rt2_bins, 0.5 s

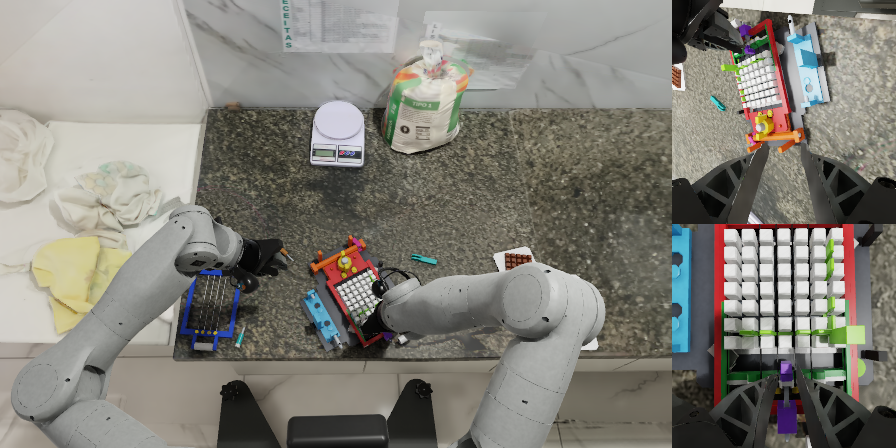R 382 -120 58, 23 12 -96, 47 -88 0, 19. L 444 106 212, 13 -54 -83, -20 81 -55, 30. Camera 8 12 1236, 47 -2 -88, -2 -100 2

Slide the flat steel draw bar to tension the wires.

0 130 129 121 128 128 127 242 128 128 128 128 128 128 158
